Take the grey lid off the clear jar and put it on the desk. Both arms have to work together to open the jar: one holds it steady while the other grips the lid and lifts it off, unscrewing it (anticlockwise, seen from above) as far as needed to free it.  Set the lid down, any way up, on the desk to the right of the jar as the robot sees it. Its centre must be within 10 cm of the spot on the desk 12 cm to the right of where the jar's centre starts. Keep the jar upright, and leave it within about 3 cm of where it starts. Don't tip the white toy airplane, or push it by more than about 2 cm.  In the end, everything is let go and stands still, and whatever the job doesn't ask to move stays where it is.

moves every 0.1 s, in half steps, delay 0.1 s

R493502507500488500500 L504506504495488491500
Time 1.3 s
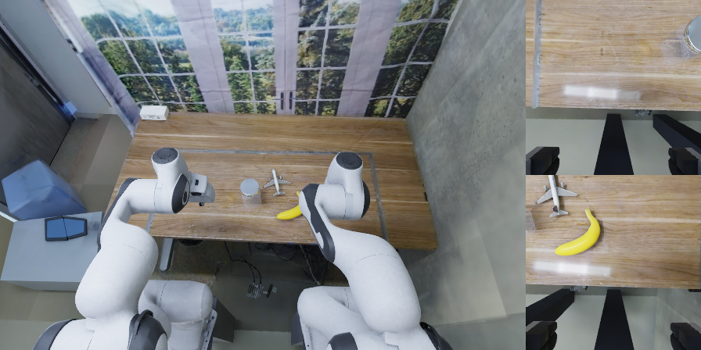C559 R552735358500600499600500497079e549649244 L428735363500600497600500497079e425648250

R485504512500476500500 L507512507488476481500
R469510526500464500500 L514526514483464474500
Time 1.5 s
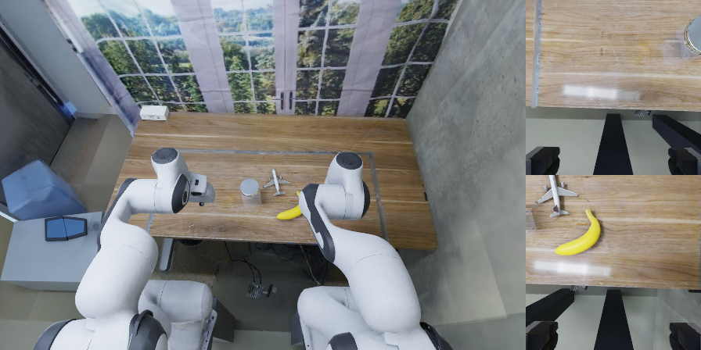C559 R552735358500600499600500499078e549649244 L428735363501600497600499499079e425648250

R454518536500460500500 L517538522476460471500
R443524547498458500500 L520548530472458469500
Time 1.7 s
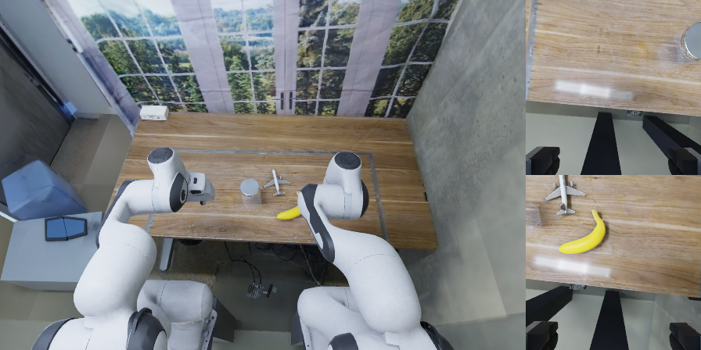C559 R550735359500600500600500507078e550648244 L429736363508600496599492507079e424647251

R440530551496456500500 L520554536470458467500
R438532556494456499500 L523556540470456467500
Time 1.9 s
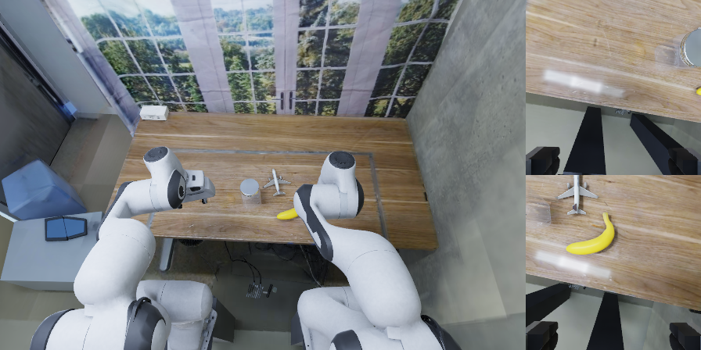C559 R546736362500600502598500518078e551647247 L430739364517598492597485517079e424646256

R438532558494456499500 L523556540472456467500
R438532558494456499500 L525556541472456469500
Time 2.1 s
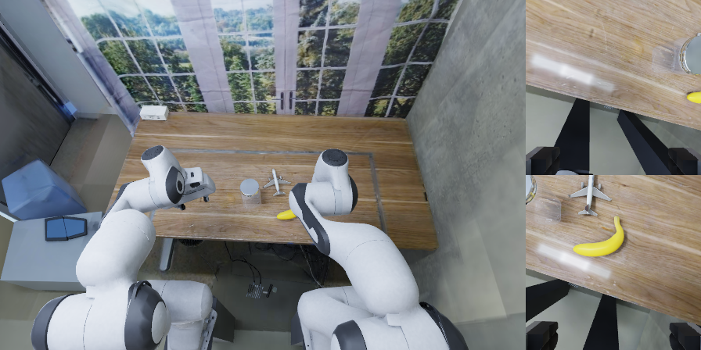C559 R542737365500600501596500528078e552646251 L432742366526596488593478529079e423644263

R438532558496456498500 L525554541474458469500
R438532556496456500500 L527554541474458469500
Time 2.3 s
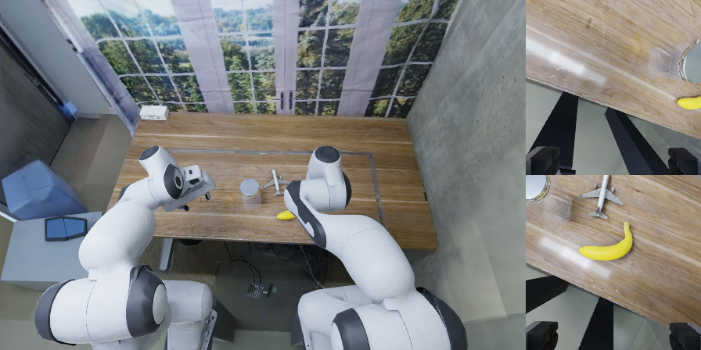C559 R538739368500600501592499538078e552644257 L434746368535593486588473540079e423643269

R438532554496456500500 L527554541474458471500
R438532554496456500500 L527554539474458471500
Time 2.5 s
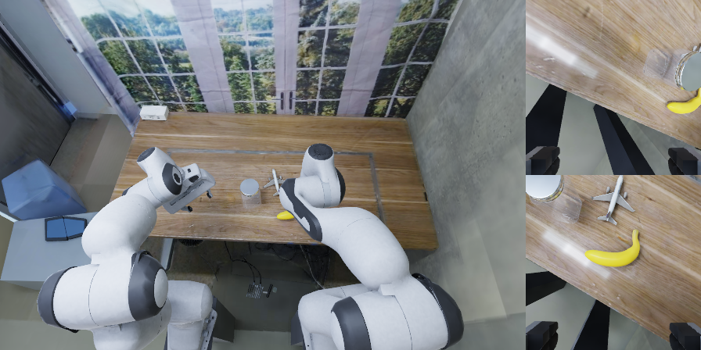C559 R534740372500600501588499548078e552643262 L435749370544589485581468550079e423642275

R436532554496458500500 L527554539474458471500
R436534554496458498500 L527556539474458471500
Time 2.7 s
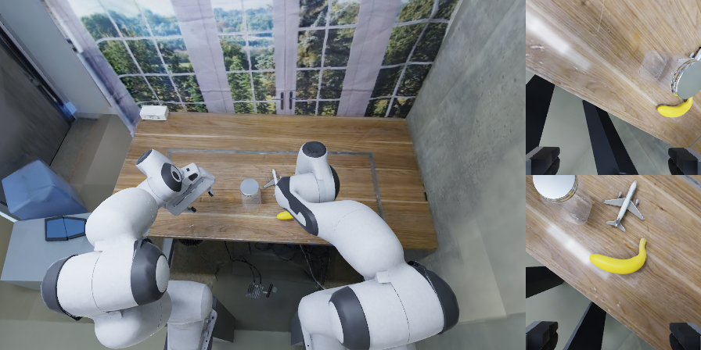C559 R530742375500600501582499557078e551642267 L437752372552584486572465560079e422642281

R436536552496458498500 L525556539474458471500
R436536552496456500500 L525556539474458471500
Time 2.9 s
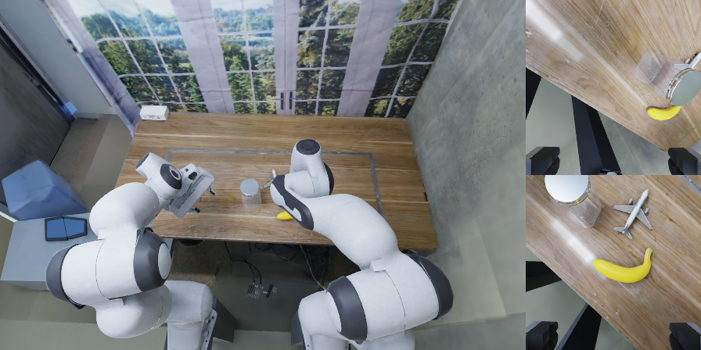C559 R526743378500600501576499565078e551642272 L439755374560579488563463569079e422642286

R436538552496456500500 L527554539474458469500
R436538552496456500500 L527554539474458469500
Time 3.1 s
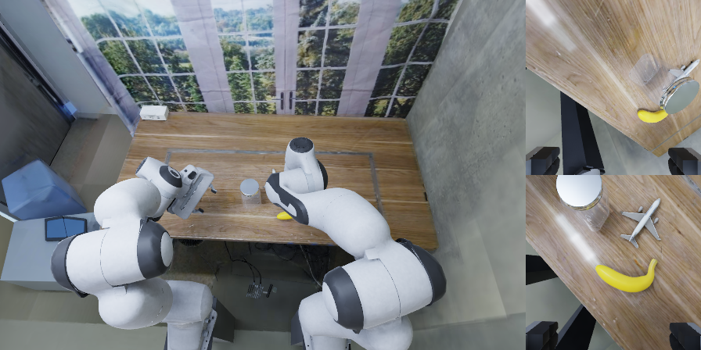C559 R522745381500600501568499573078e549642277 L441759377567573491552462577079e422642292

R436538552496456500500 L528554537474460469500
R436540552496458500500 L528552537474460469500
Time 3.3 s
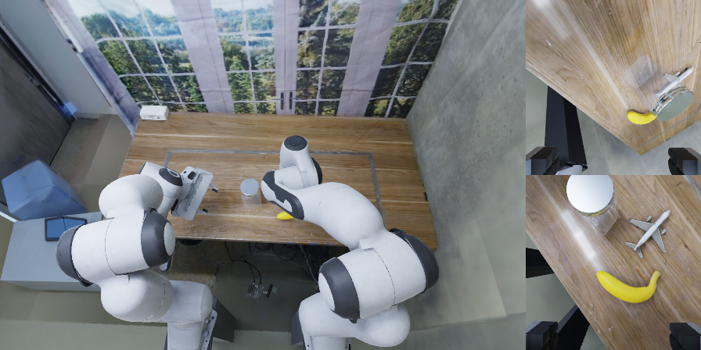C559 R518747384500600501560499580078e548642282 L443762379574568495540463584079e422643297

R436542552496458500500 L528552537474460467500
R435542550498458500500 L527552537474460467500
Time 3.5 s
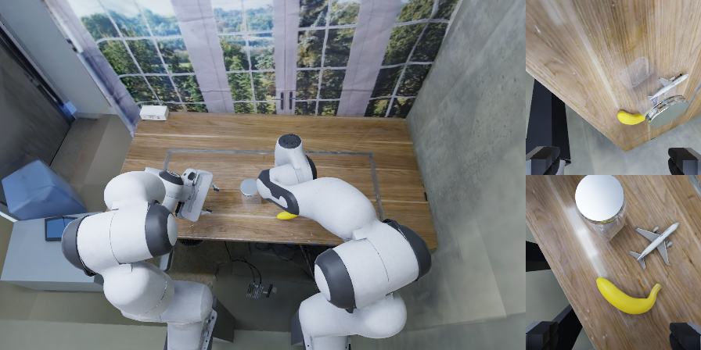C559 R514749387500600501551499586078e546642286 L445765381579562499528465589079e422645303

R435544550498456500500 L526552535474460467500
R435546548498456500500 L524554535474460467500
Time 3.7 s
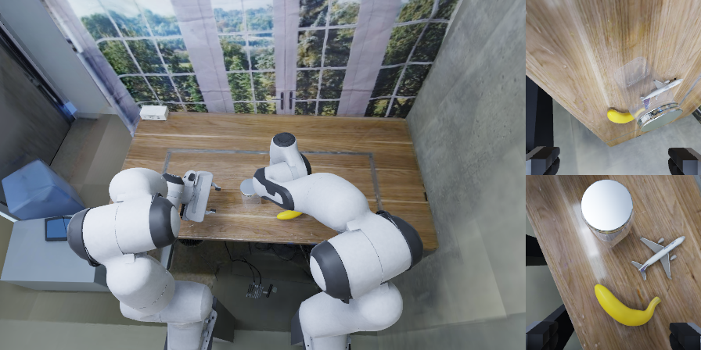C559 R510751390500600501542499591078e545643291 L448768383583555505516468593079e422646308

R435546548498456498500 L524554535474460467500
R437548548498456498500 L526552535476460467500
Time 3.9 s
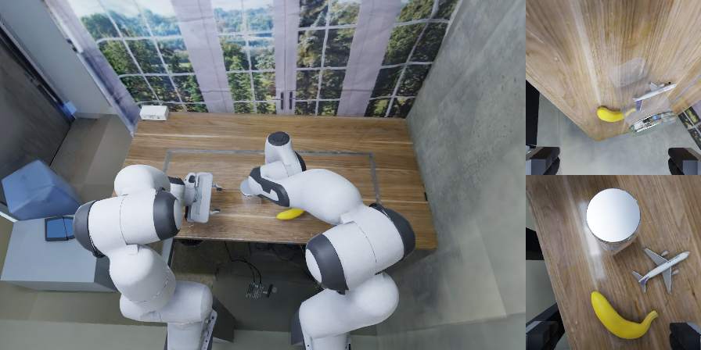C559 R505753393500600501532499595078e543644296 L450771385587549511504472596079e423648313

R439550547498456498500 L527552537476460467500
R443554545498458498500 L528550535476460469500
